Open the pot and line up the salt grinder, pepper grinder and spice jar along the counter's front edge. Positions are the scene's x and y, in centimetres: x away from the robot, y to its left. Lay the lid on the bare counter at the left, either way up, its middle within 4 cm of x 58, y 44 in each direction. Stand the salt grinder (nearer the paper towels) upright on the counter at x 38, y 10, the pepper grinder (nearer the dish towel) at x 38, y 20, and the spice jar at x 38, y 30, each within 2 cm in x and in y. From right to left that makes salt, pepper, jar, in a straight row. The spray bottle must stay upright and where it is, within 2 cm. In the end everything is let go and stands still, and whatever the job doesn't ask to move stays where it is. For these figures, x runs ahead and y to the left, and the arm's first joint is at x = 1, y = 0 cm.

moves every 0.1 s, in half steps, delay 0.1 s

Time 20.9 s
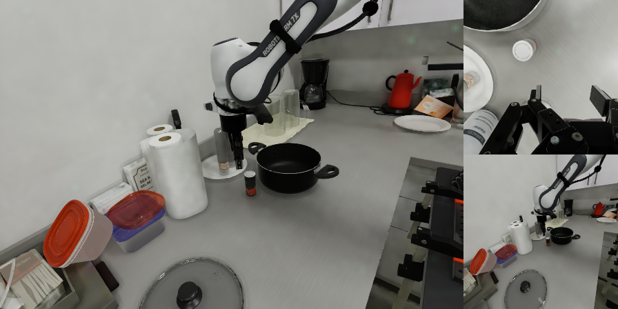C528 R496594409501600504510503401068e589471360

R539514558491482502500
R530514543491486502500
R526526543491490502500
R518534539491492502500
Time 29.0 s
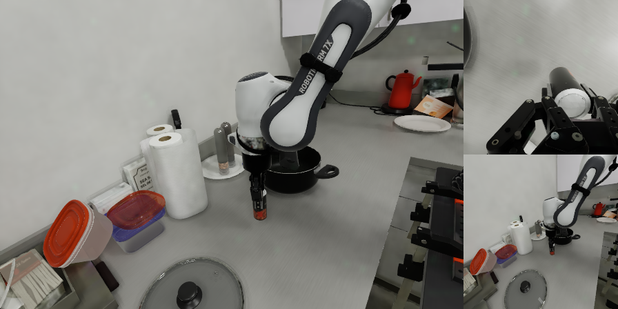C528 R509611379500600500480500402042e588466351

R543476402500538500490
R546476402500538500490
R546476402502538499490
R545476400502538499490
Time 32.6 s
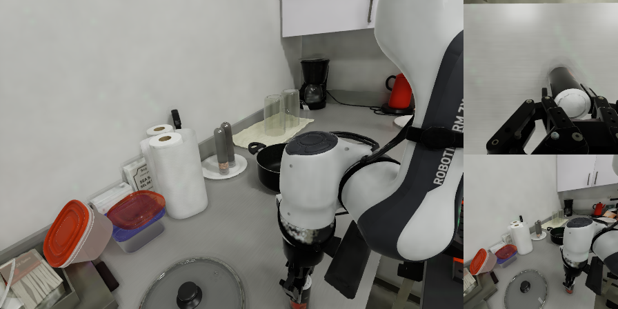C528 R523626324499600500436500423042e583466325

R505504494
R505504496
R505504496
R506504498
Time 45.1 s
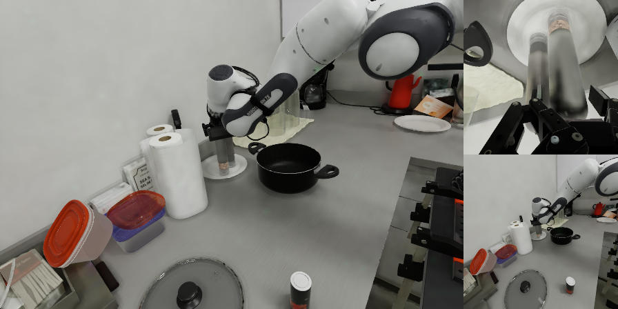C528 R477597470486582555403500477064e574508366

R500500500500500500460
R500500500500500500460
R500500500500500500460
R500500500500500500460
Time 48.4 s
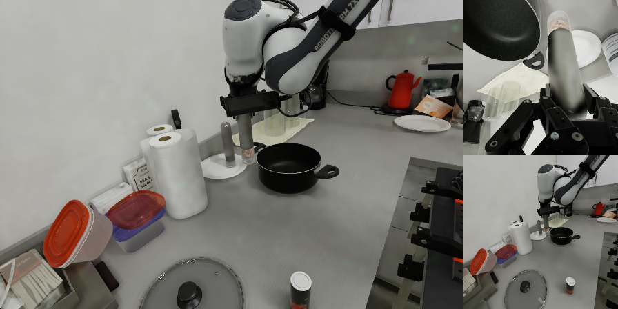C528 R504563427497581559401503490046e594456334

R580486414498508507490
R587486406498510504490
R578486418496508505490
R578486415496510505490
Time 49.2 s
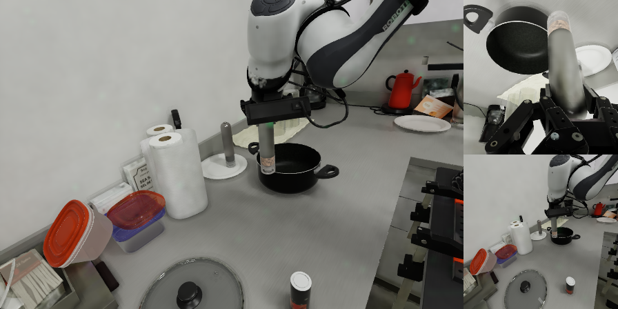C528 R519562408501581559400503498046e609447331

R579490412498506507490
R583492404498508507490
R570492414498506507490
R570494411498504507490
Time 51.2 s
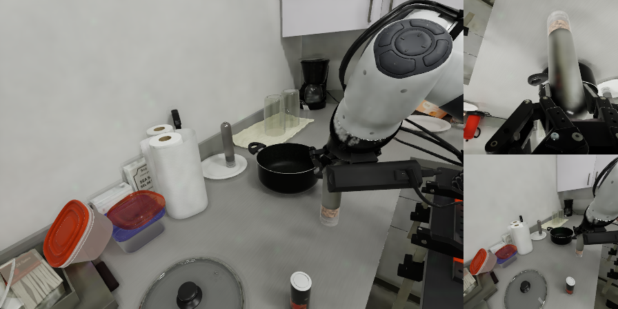C528 R552581367508580559400503509046e628441331

R513552475498498507490
R510546477496498505490
R509540478496498505490
R505536481498496507490
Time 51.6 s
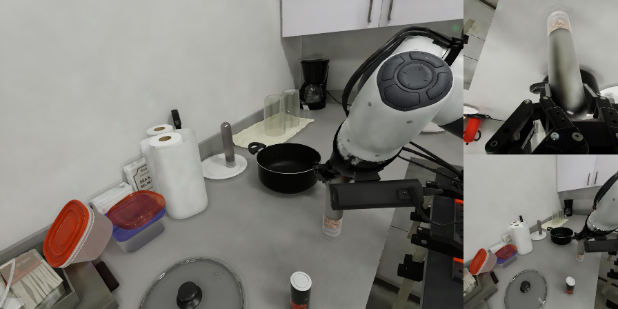C528 R554588366508580559400503509046e621442328

R504532482496496508490
R502528483496496508490
R504526482496498508490
R503526485496498508490
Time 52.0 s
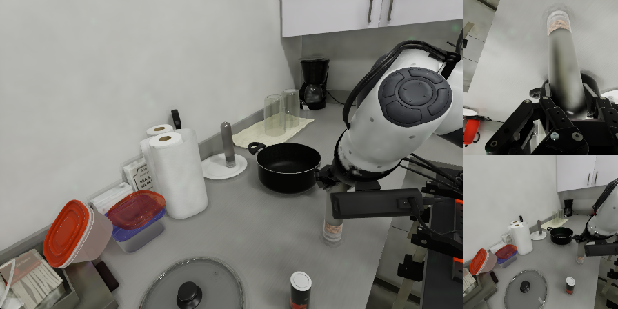C528 R554592365508580559400503509046e617443327

R503522485496498508490
R503518485495498506490
R506512485495498506490
R506508485495498506490
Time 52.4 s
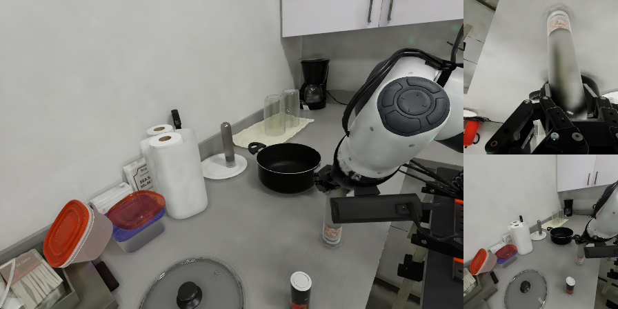C528 R554594365508580560400503509046e614444326

R505506484495498506490
R505506484495498506490
R505506484495498506490
R507506482495498506490
R508506484495498506490
R508506484495498506490
R508506484495498506490
R507506482495498506490
R507506482495498506490
R509506486496498505490
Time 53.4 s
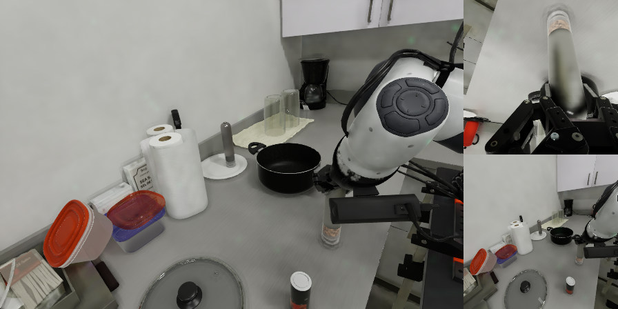C528 R554594365507580559400503509046e614444326

R510506487496498505490
R512506486496498505490
R512506486496498505490
R512506486
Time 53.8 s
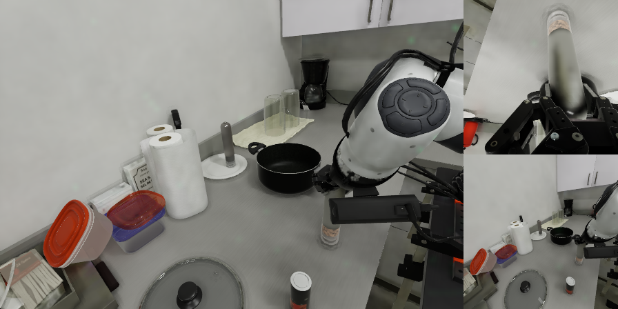C528 R553594365506580560400502508046e614444326

R512506486
R512506486
R512506486
R513504487
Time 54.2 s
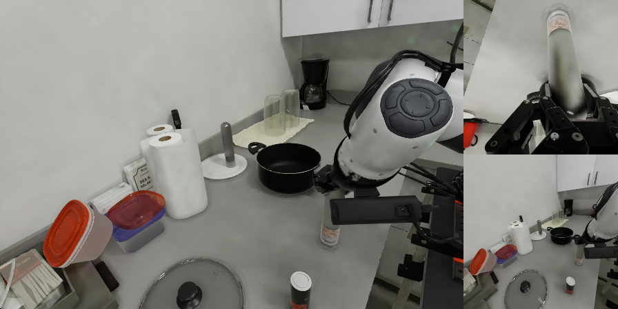C528 R553594365505580559400501508046e614444326

R511500491
R506496495
R500494497
R500492497
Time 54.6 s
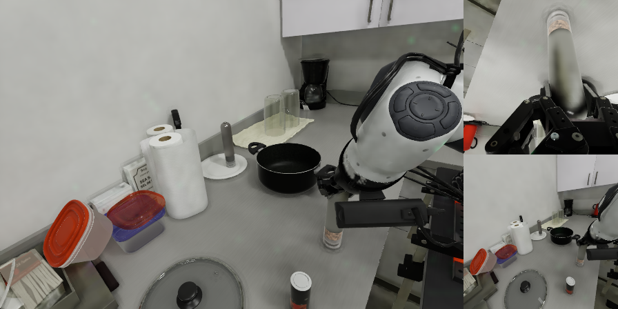C528 R555596364505581559400501507046e614444326

R500492497
R500500497
R500506497
R502510499
R500512500
R500516500
R498518501
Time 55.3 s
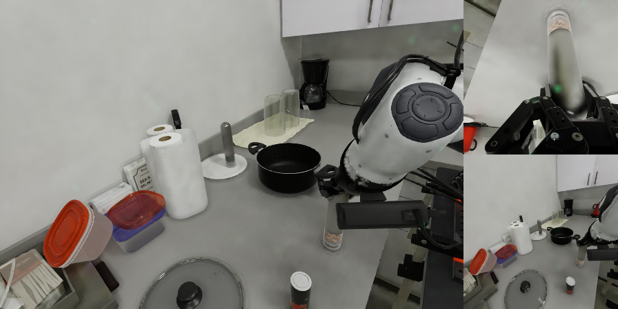C528 R555597363504581558400500507045e613445326

R498516501
R497512502
R497510502
R497510502
R497510502
R497510502
R497510502
R497510502
R497510502
R496506501500502500520
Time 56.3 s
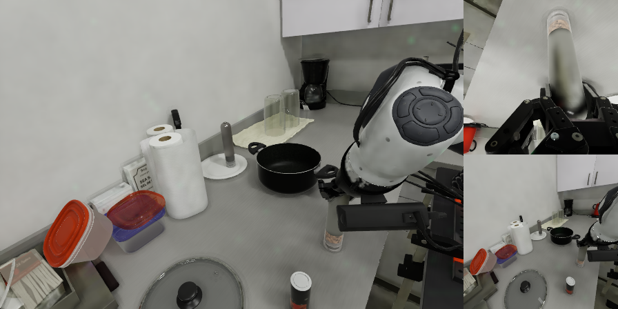C528 R555598363504581558400500507046e612445325

R496502501500502500520
R496502501500502500520
R497500500500500500513
R495476481499500498505
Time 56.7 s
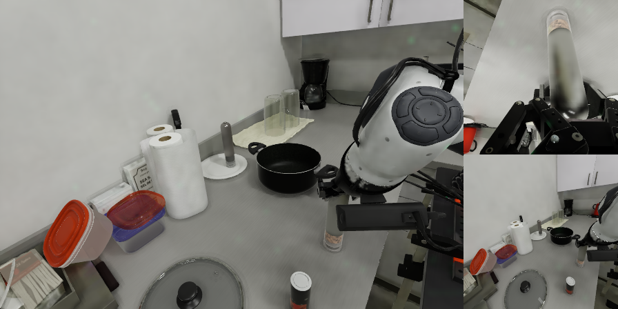C528 R555598363504581558400500507063e613445325

R495450461
R493410435
R497376417
R486352433500496497500
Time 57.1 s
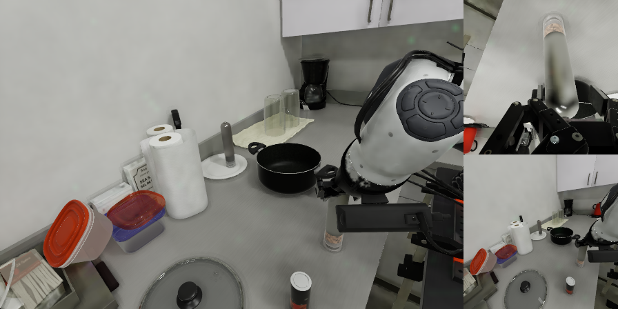C528 R553593358504581558400499508065e617443326

R478344459499490496500
R474376509498488494500
R475414547497488492500
R475448569497488492500
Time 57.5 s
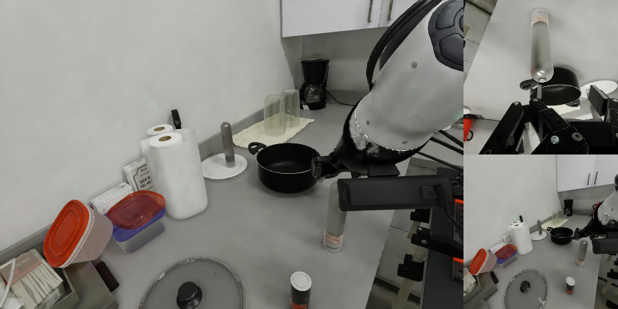C528 R546574353499580559400497503065e632440329

R485472562498492491500
R478484567497488492500
R469492569496486495500
R462496579496484495500
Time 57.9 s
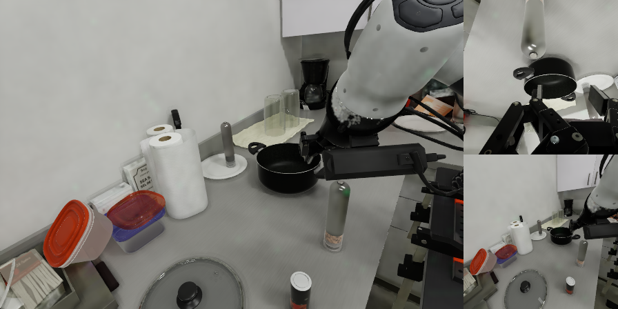C528 R543569363498581559400498500065e635440332

R467500568498486494500
R463504571498484494500
R460506573498482494500
R455506582498482494500
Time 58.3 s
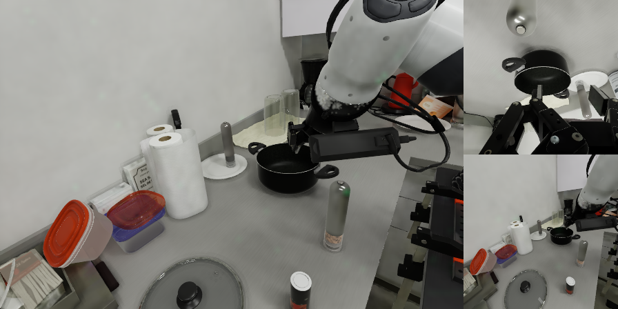C528 R538568374495581558400498494065e633440333

R463506571501484494500
R460504573501484494500
R457506576501482494500
R452506585499480496500
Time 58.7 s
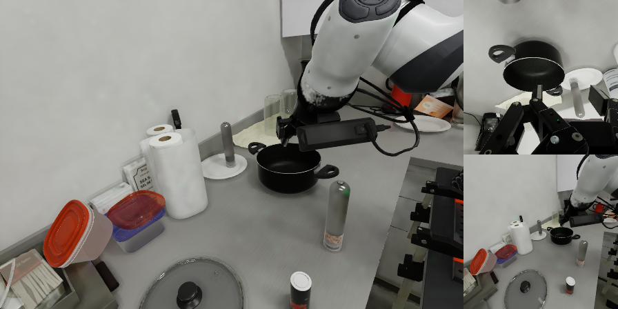C528 R534568385491581557401498487065e629441333

R459504574501484494500
R458504577501484494500
R454504578502482496500
R450504586502480496500
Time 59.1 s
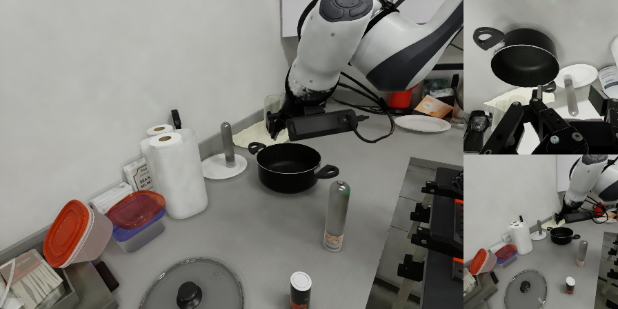C528 R528567396487582556402498480065e623442334

R459506574502484496500
R457506578501484494500
R452506579499482496500
R448504587499482496500
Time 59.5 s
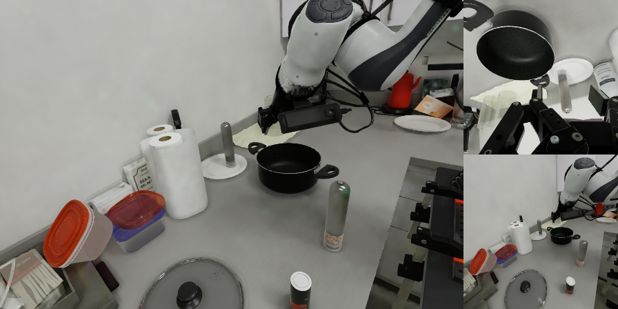C528 R523567406483581556404499473065e617444336

R457504576500486497500
R456506577502486496500
R452506579500484497500
R446506587500484497500
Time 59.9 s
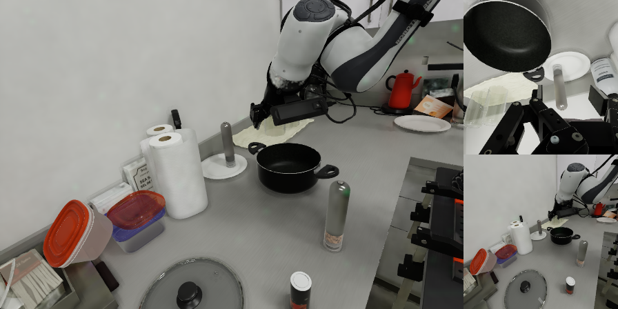C528 R518567418480582554406499467065e610447338

R453506574500486497500
R450508576500486497500
R448510577500486497500
R443510587500484497500
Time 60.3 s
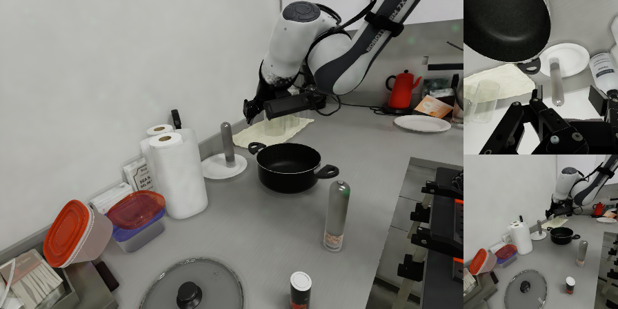C528 R514567429477582552408499461065e604451343

R450510573502486499500
R450512576502486499500
R447516579502488499500
R443516587500486497500
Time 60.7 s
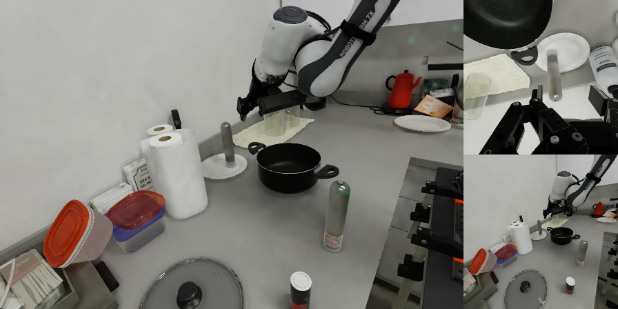C528 R508568440474582551410499456065e600456349

R449514575499488498500
R448520577499490498500
R447524579499492498500
R443526584500494497500
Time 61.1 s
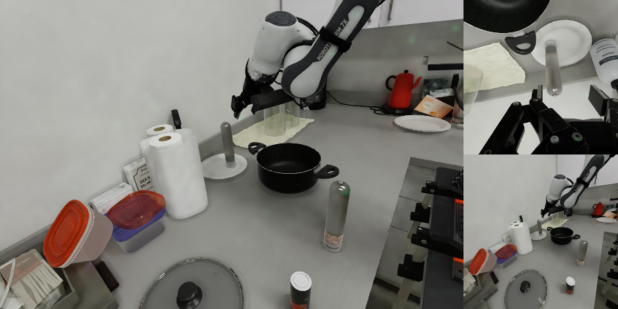C528 R503569451471582550413499451065e597462357

R451526570
R452534572
R452540569
R451542568498498494500
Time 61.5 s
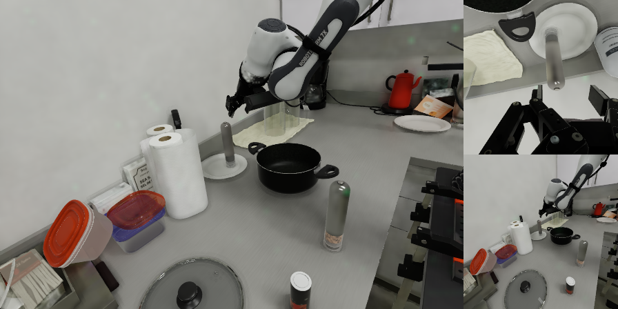C528 R498571461469581550414499450065e594469364

R455540562
R462534549
R468534537
R471534527
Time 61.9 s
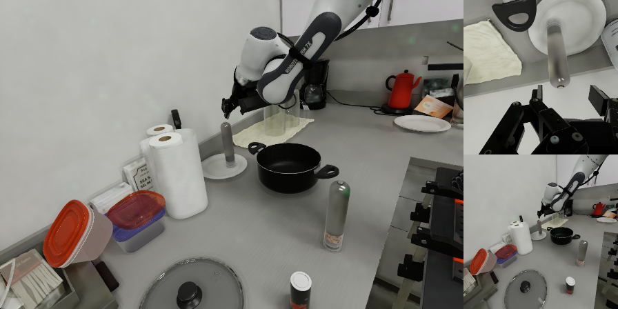C528 R493575470469581551414499449065e592477370

R475534519496500495500
R477532515496500495500
R480530513496498495500
R481528512496498495500
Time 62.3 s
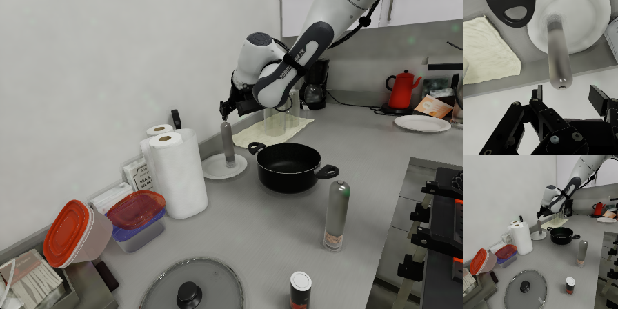C528 R491578473469581551414499450065e590482372

R484528512496498495500
R484528512496500495500
R486524508495500494500
R487520503495498494500
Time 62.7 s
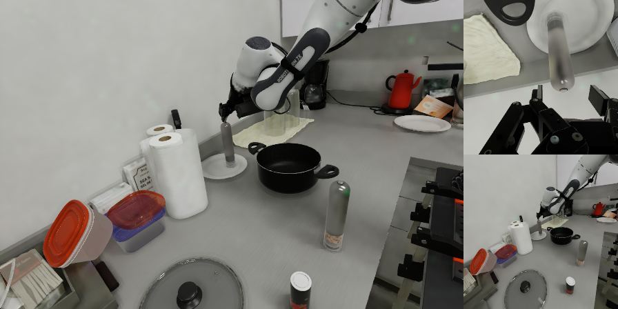C528 R490580475469580551414499450065e589485374

R489516499495498494500
R490514497496498495500
R492512496496498495500
R492512496496498495500
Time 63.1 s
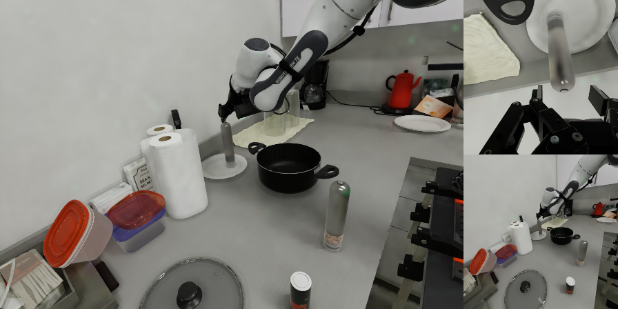C528 R489581476469580551414499450065e589486374

R492512496496498495500
R494512495496498495500
R494514495496498495500
R494514495496498495500
R494514495496498495500
R494512495496498495500
R494512495496498495500
R495512496496500495500
R495510496496500495500
R495508496
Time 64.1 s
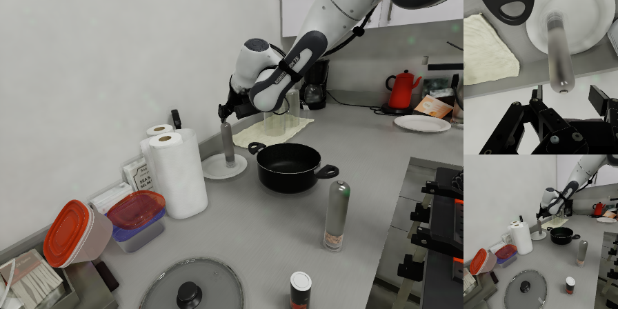C528 R489581476470581550414499449065e589487374

R495508496
R494508495
R494508495
R495508496
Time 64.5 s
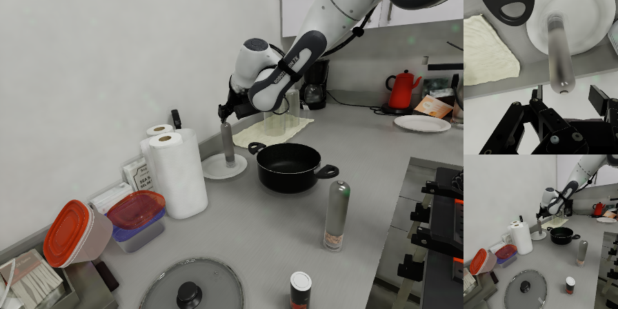C528 R489582476470581550414499449065e588487374

R495506496
R496506498
R496504498
R496504498
R498504497
R496506495
R496504495
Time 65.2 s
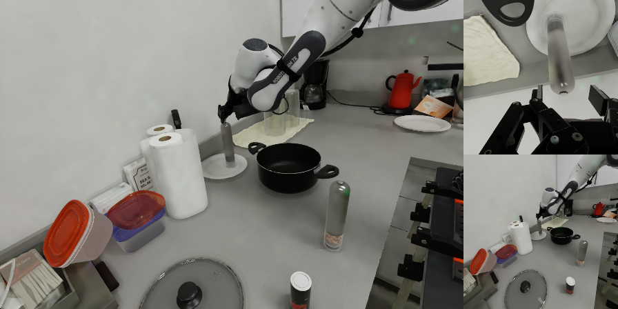C528 R489582476470582550414500449065e588487374

R496504495
R498504497
R496502498
R490518507
R485534517
R479550526
R476558531
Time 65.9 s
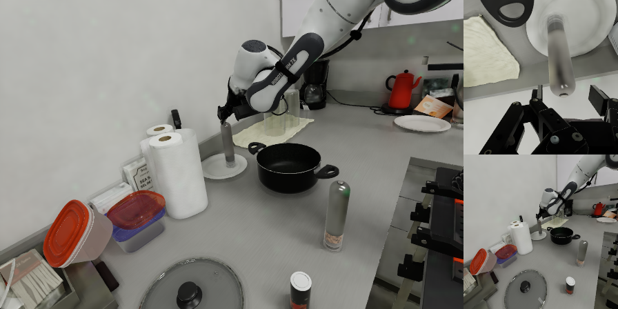C528 R489584476471582549414500449065e588490375

R474556532
R476546531
R479532526
R481524522
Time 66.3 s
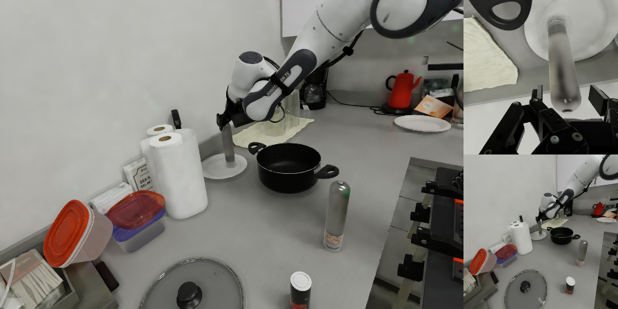C528 R486592480471582549414500449065e586499377

R485518519
R485516517
R487518515
R485518514
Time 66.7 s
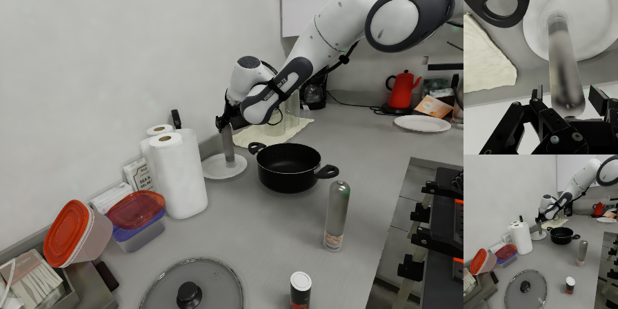C528 R485595482471582549414500449065e585504379

R487520513
R489516511
R490510507
R494506505
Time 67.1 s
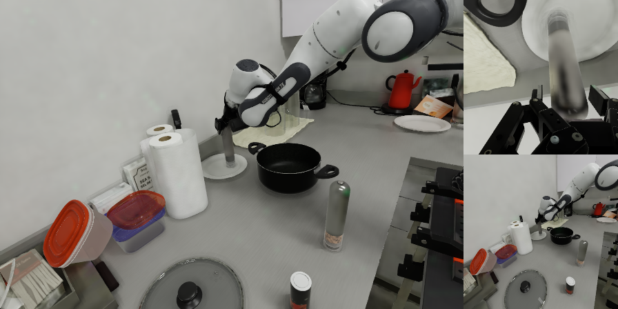C528 R484597484471582550414500449065e585508379

R495502504
R496502501
hold
R497502500
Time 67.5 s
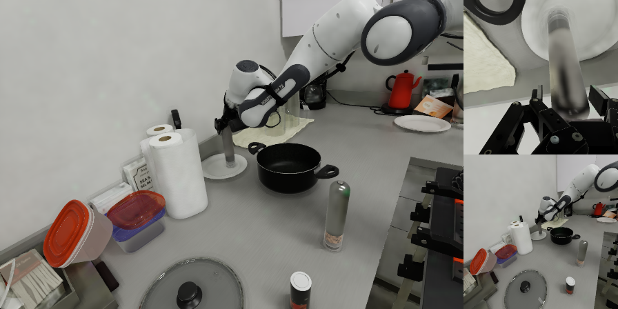C528 R483597484471582550414500449065e585509380

R497502500
hold
R497504500
R497504500
R497504500
R499504498
R499504498
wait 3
R497500500500500500460
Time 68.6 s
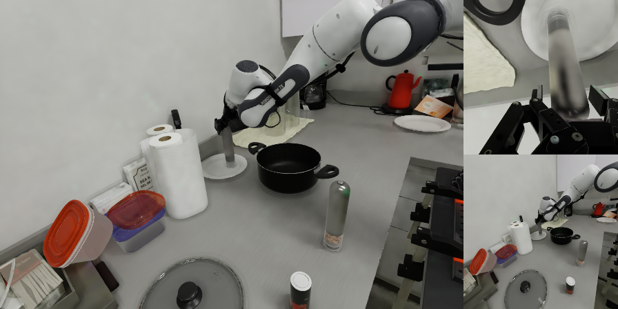C528 R483597484471582549414500449065e585510380

R497500500500500500460
R498500501500500500460
R500500500500500500460
R500500500500500500460
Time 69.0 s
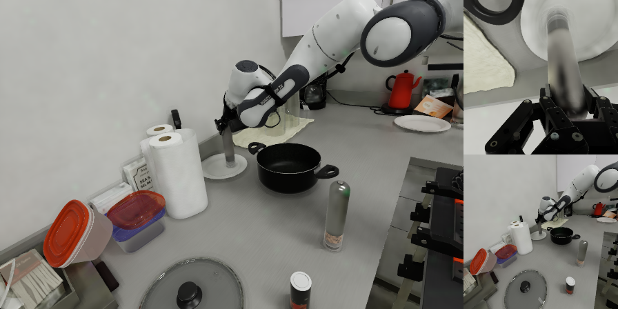C528 R483597484471582549414500449046e585510380

R500500500500500500460
R500500500500500500460
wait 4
R504472492
R509442486
R515396473
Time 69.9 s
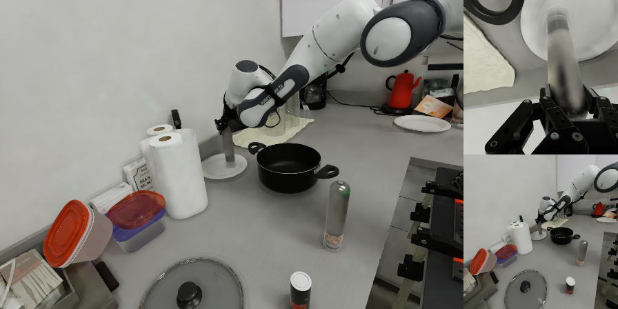C528 R483597484471582549414500449046e585509379

R522356460
R534334436
R537370436
R551378418496502495490
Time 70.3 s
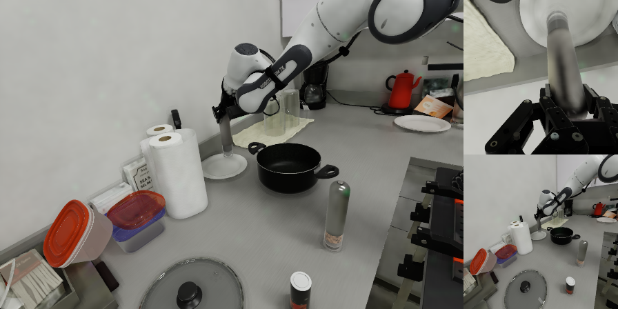C528 R482581483469581550414499449046e586498377

R565400395496508495490
R577404373498512497490
R571428395498512497490
R571444395499512498490
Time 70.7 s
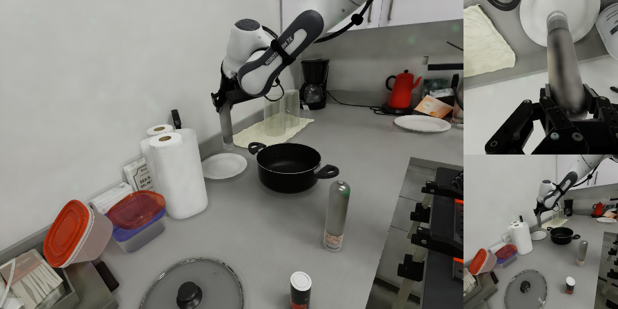C528 R485568471471582549414499450046e589481370

R575460400500512500490
R576468399503514500490
R564470416502512503490
R560472411504510505490
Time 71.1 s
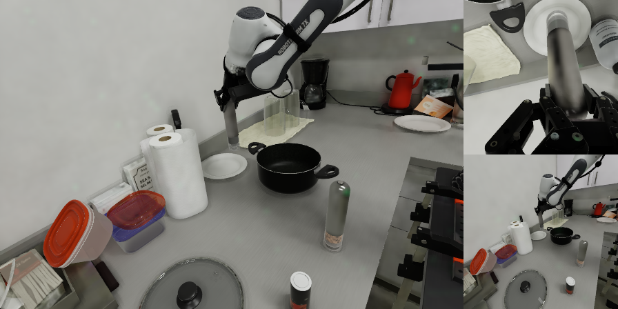C528 R490564459475583550411501454046e591470361

R561472408502512506490
R563474401503512508490
R556476415502510509490
R555476410502510509490
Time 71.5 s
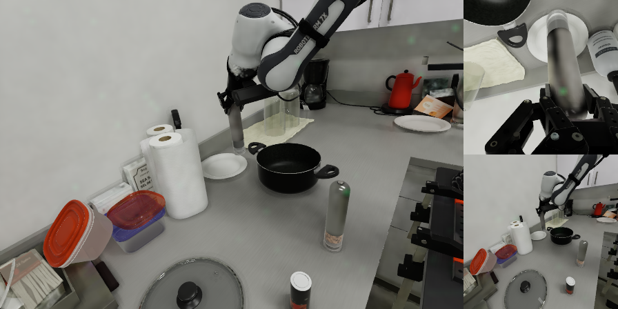C528 R495564448478583552409502458046e593463353

R557476406502512509490
R559478399502512509490
R552478413499510508490
R555478410499510508490
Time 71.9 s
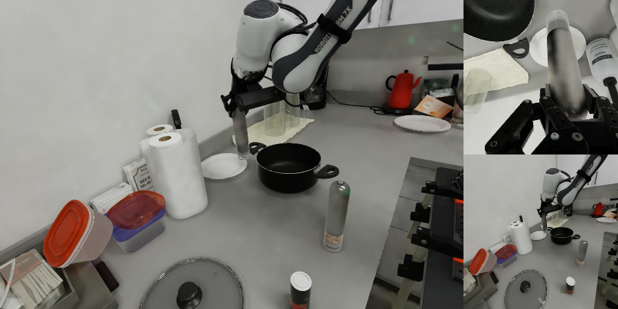C528 R499563436480582554408503462046e596458346

R559478407498512507490
R565480400499514506490
R560480414499512506490
R559480409499512506490
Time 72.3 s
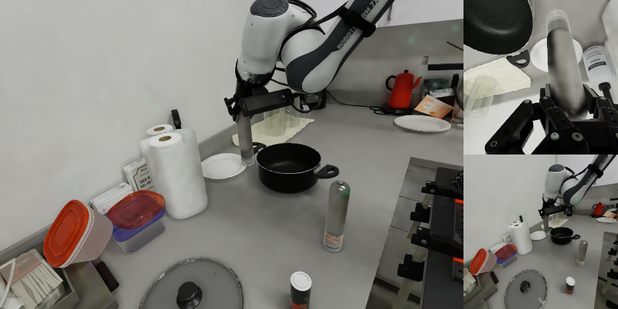C528 R502563425481581555406501466046e600453341

R562480407499514506490
R566482399499514506490
R558482415498512507490
R559482412498512507490
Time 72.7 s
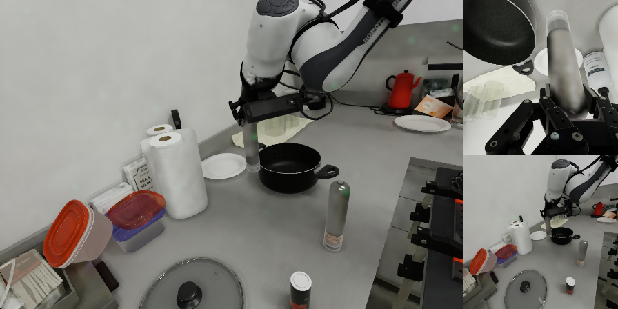C528 R506563414484581556404501471046e605449337

R562482410498512507490
R565484400499512506490
R556484412499510506490
R555484407499510506490
